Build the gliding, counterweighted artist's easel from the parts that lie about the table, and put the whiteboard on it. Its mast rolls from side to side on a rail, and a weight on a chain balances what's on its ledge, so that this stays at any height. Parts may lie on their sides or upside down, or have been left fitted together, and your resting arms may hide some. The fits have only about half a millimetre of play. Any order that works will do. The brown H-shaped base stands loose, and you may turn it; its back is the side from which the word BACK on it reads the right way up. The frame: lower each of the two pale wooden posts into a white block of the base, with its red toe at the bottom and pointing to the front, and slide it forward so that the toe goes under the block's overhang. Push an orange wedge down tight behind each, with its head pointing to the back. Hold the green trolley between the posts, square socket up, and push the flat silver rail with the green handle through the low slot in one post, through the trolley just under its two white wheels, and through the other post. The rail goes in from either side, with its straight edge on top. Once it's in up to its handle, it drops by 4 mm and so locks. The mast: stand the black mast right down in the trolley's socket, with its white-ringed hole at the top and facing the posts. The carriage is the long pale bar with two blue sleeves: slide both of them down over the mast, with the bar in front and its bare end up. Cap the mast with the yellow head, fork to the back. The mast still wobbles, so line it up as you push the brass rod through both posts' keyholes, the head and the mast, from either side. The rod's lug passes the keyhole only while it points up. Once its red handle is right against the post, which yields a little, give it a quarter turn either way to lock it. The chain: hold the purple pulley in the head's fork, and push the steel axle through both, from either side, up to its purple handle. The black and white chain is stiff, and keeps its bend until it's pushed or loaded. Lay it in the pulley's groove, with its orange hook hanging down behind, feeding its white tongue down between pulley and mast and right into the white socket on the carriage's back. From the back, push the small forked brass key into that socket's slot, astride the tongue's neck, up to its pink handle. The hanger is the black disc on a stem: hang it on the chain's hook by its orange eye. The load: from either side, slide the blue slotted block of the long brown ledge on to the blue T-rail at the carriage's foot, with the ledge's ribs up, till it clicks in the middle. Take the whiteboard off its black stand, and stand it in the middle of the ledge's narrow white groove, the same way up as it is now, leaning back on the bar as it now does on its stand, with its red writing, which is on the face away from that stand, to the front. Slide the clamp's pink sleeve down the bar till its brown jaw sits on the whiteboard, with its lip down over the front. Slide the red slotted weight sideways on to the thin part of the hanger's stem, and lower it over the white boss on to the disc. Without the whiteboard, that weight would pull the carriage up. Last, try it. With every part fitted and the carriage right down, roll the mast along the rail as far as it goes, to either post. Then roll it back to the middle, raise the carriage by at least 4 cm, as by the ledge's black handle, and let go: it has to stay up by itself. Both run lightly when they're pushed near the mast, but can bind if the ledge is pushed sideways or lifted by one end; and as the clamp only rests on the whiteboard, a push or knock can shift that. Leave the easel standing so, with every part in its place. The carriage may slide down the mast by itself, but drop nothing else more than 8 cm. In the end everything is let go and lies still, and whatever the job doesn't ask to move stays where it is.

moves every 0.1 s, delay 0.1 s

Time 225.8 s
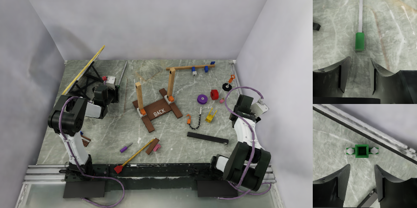C559 R615721359559574534548502412050 L444732416523542588597499475039

hold
R505504503 L500503506
R509508506501499500500 L501506512500499501500
R512512508 L502508516
R510513509 L502508515
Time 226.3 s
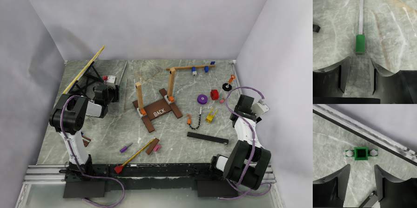C559 R618723359560573532547501412050 L444733419523542588597499476039

R505508510501497500500 L502504509
R504506511502497500500 L502503507
R503505509502497501500 L502502506
R504507508 L502504507
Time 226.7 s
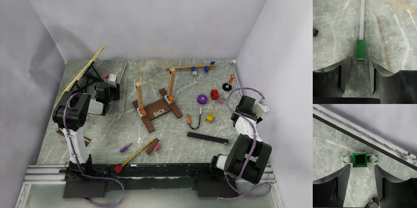C559 R620725361560573533547501412050 L444734422522542588597499476039

R504508507 L502504507
R503509508 L502504507
R503509508 L503504507
R501507507 L502503505
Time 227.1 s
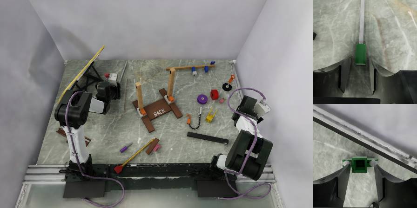C559 R622727362560573533547501412050 L445735425522542588597499476039

R500504506 L501502502
R498502505 L501502499
R498502504 L501502498
R497503504 L501502498
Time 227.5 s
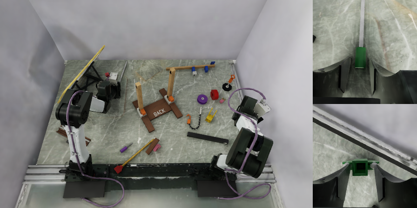C559 R623728363560573534548501412050 L445735425522541588597499476039

R497503503 L501502498
R497503503 L501502498
R497503503 L501502499
R497503503 L500502499
R497503503 L500502499
R497503503 L500502499
R498502503 L500503499
